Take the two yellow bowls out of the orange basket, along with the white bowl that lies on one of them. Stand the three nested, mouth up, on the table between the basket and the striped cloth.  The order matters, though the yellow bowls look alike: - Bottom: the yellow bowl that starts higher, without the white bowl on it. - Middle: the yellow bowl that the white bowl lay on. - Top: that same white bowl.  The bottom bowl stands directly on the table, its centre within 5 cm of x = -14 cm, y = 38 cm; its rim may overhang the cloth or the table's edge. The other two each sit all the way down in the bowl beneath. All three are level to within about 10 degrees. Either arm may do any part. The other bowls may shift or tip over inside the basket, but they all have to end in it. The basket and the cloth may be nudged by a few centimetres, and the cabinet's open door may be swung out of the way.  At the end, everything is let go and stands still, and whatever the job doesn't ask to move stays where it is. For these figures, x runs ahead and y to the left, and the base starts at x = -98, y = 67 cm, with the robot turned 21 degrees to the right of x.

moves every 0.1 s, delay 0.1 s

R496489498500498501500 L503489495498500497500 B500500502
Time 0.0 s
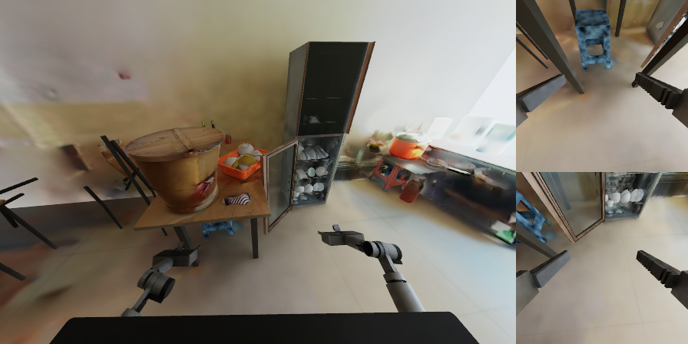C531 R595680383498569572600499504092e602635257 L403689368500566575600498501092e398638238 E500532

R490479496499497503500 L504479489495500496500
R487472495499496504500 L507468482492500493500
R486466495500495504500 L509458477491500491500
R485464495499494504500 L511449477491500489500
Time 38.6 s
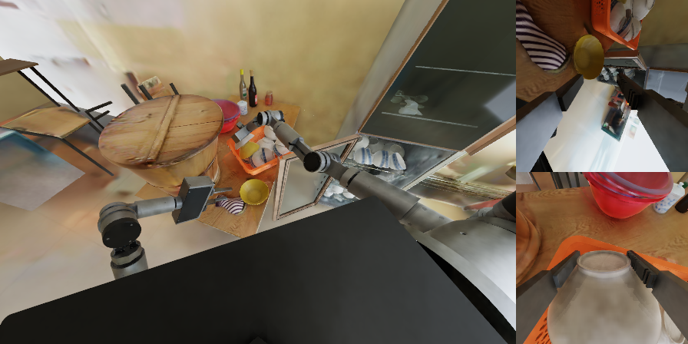C553 R472644426458571556569485571064e547587325 L473629321562561549548421538044e427633237 E484554

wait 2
R501489495498501502490
R502478489496503505490
R503467481492505509490
R504456476490506512490
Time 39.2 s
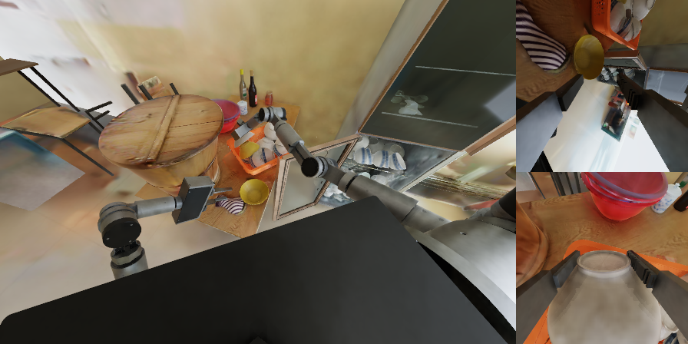C553 R473637423456572554571492570064e545590322 L473629321562561549548421538044e427633237 E484554

R505461472488507513490
R506467470487509515490
R507477472487509516490
R508484474487509516490
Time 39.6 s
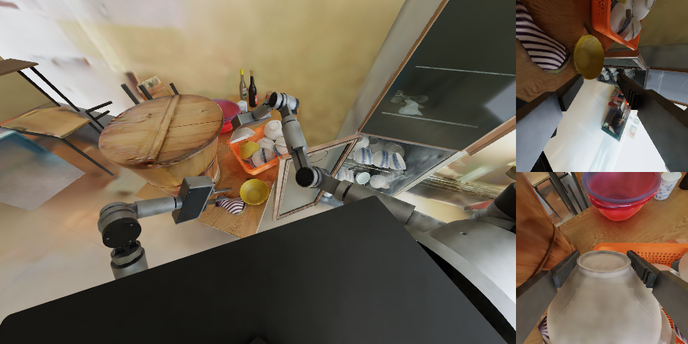C553 R475621411447570547578520559064e541594315 L473629321562561549548421538044e427633237 E484554

R509493474486509515490
R508496475486508515490
R508497475487508516490e501515486
R508497475487509516490e501516484
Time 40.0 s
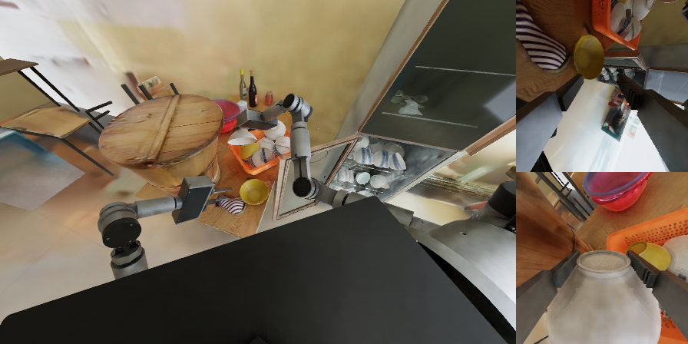C553 R479617400436566540577549541064e538598308 L473629321562561549548421538044e427633237 E484554

R509499476486509515490
R508498476486508515490
R508499475486508515490
R507500475486509515490
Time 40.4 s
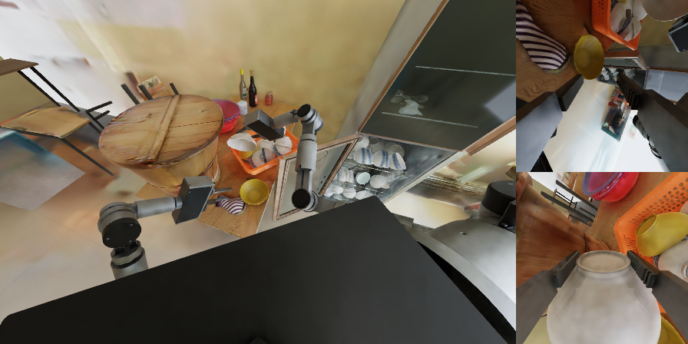C553 R483616390427558536567572518064e538604301 L473629321562561549548421538044e427633237 E484554

R506502475486509515490e500513479
R506503475485508514490e503514480
R506506476484508513490
R505506476484508514490
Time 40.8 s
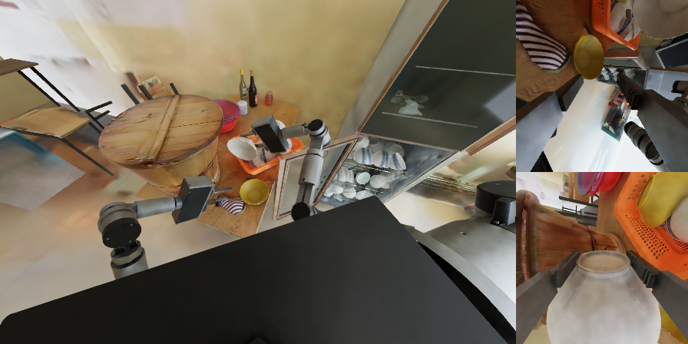C553 R487616380421550535550586492064e537608291 L473629321562561549548421538044e427633237 E484554

R503507475484508514490
R503508475484508513490e503512475
R503511475483508513490e507515475
R503514475483507512490
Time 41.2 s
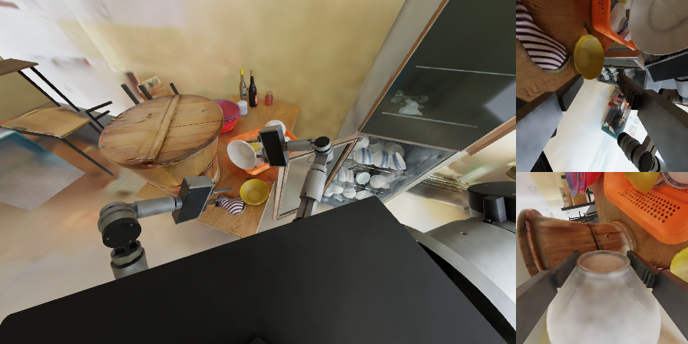C553 R488619369415541534529589464064e535610280 L473629321562561549548421538044e427633237 E484554

R502515476483507511490
R500514476482507512490
R500516476481506512490e504506474
R500516475482506512490e508509473
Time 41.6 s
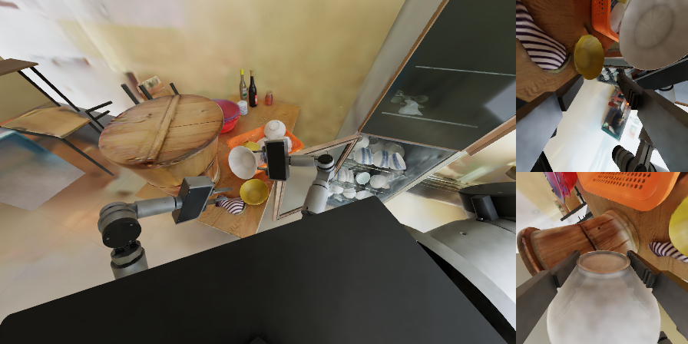C553 R489625359412535533509578439064e534611270 L473629321562561549548421538044e427633237 E484554

R501518476482507511490
R500511486489504506490
R499502496e503502496
Re504504499
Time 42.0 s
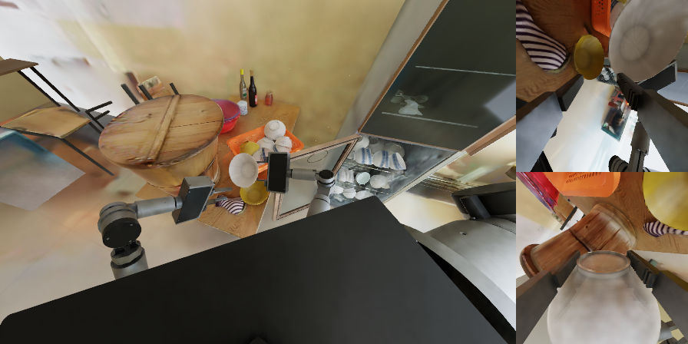C553 R489631351411532532495565424064e536612261 L473629321562561549548421538044e427633237 E484554

hold
hold
hold
R500498498497499501490 L501493504
R501499496494499503490 L501486507
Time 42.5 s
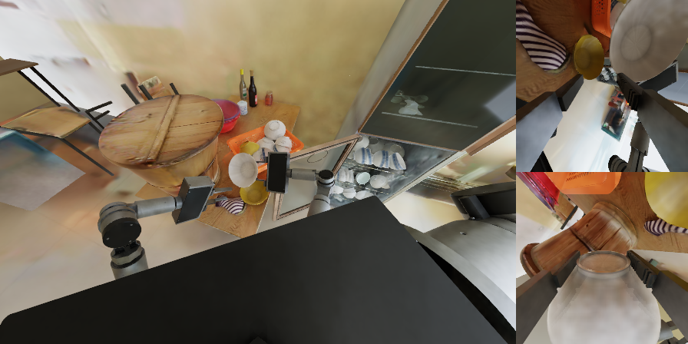C553 R489631351411531532495564423064e536613261 L473629321562562549548421538044e427633238 E484554

R501499494490500504490 L502482509
R501499491487500505490 L502480511
R501499495493500503490 L501488507
Re504503500 L501496501
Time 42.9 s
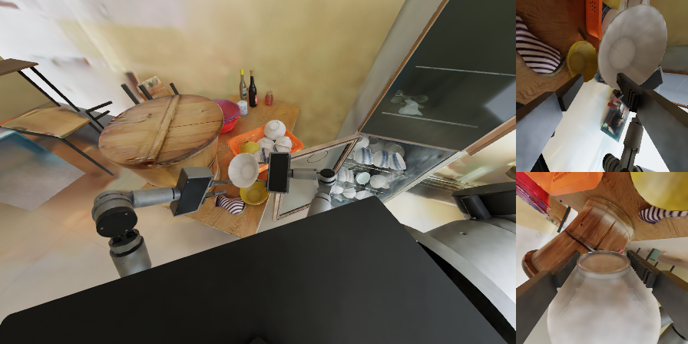C553 R490630348409531527493552415064e536613263 L474622326561561550548421538044e428630245 E484554

Re504503500
hold
hold
hold
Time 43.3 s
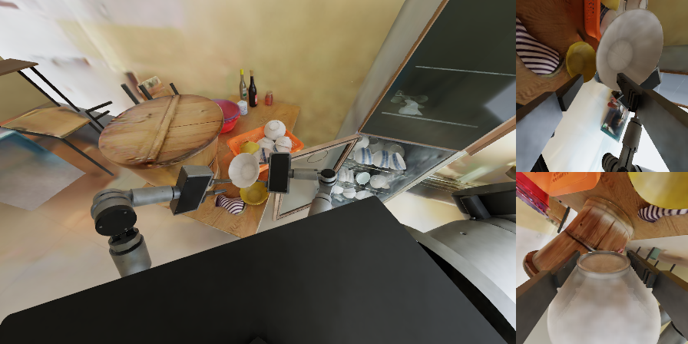C553 R490630348409531527492551415064e538615263 L474622326561561550548421538044e428629246 E484554

Re511510498
Re522520496
Re526521497
Re528521498
Re529520500
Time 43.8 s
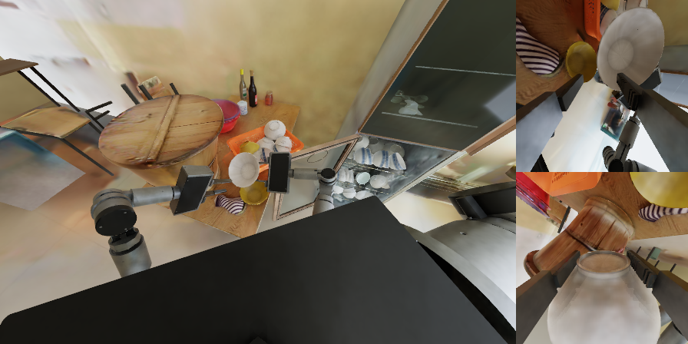C553 R490630348409530527492551415064e546621261 L474622326561561550548421538044e428629246 E484554

Re529518501
Re530517503
Re526513503
hold
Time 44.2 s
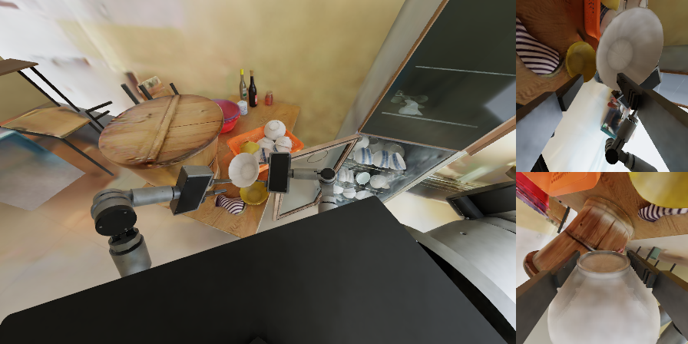C553 R490630348409530527492551414064e557629261 L474622326561561550548421538044e428629246 E484554

hold
hold
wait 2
L501503503502499498500
L502505505505498496500
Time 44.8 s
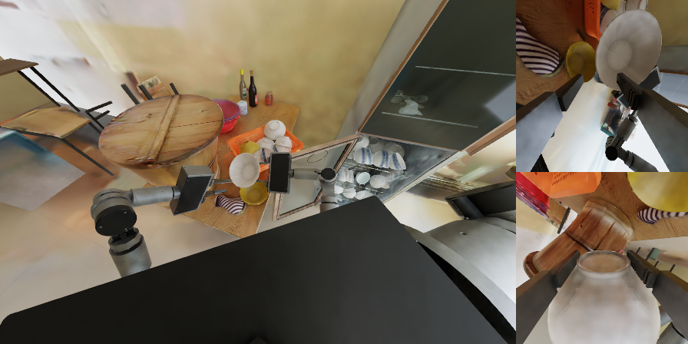C553 R490631349409531527492551415064e560630262 L474622326562561550547420538044e428630244 E484554

L503509508508496494493
L503512510509495493493
L504513509509495492492
L504513508509496492495
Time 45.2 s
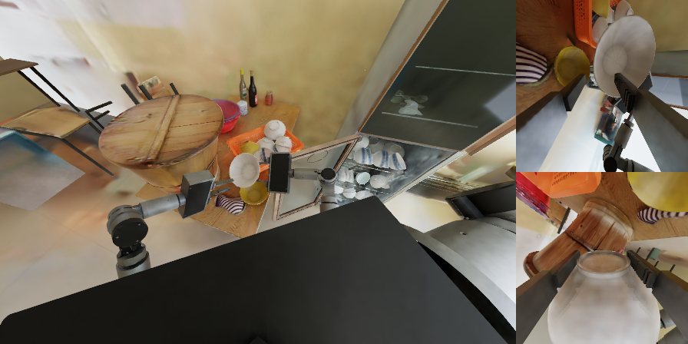C553 R490631349409531527492551415064e560630262 L475625330564548561538412529037e430634232 E484554

L506511508506497495490
L508508510503498497492
L509507509501499499491
L508505509500500500494
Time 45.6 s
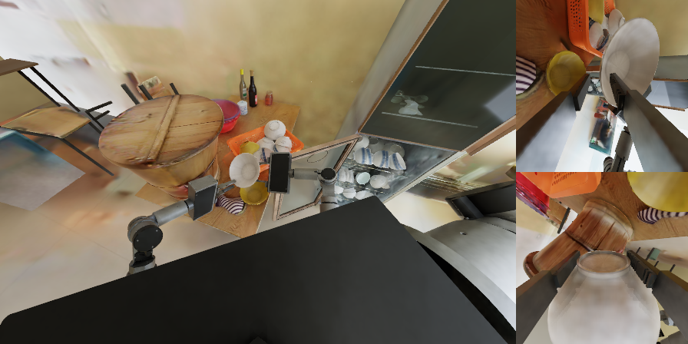C553 R490631349409531527492551415064e560630262 L478631334564539566531408524025e432636222 E484554

L504502505500500500477
L501500501500500500480
L500500500500500500490
hold
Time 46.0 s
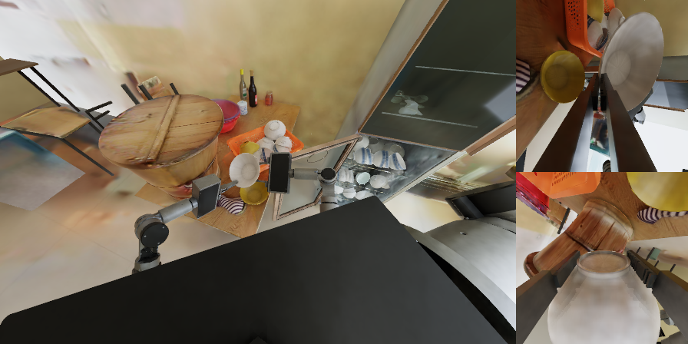C553 R490631349409531527492551414064e560630262 L480631336564539567531408524003e433636223 E484554

hold
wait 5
R500499500500500500529
R500499500500500500529
R500499500500500500524
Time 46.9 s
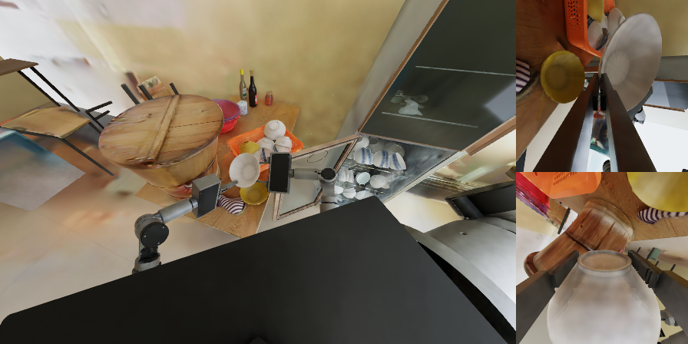C553 R490631349409531527492552415074e560630262 L480632335564539566531408524003e433636222 E484554

R500500500499500500511
hold
hold
hold
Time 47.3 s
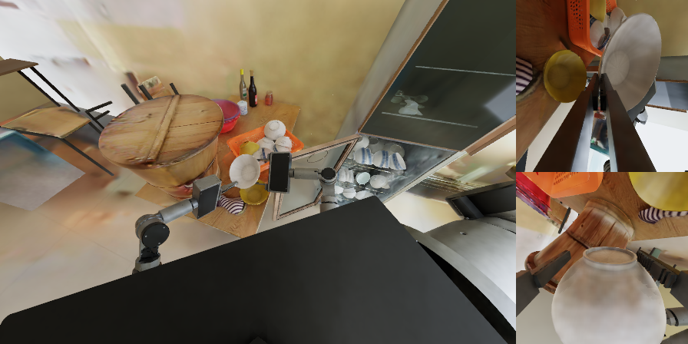C553 R490630349409531527492551415091e561630262 L479632335564540566531408525003e433636222 E484554

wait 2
R510500497
R520501493
R532502489
R542503487
R542504487
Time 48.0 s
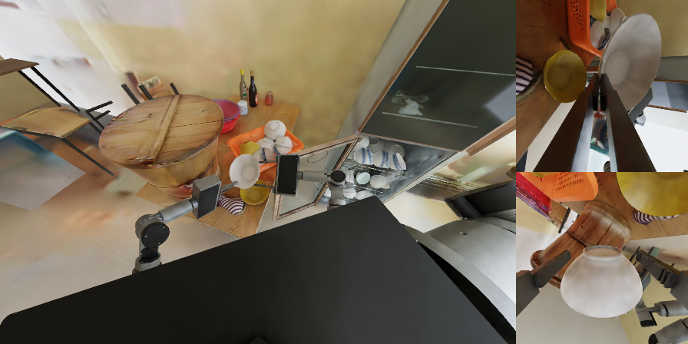C553 R500630345408530527492551414091e565632260 L479632335564539566531408525003e433636222 E484554

R538504487
R528502490
R519501494
R510501497
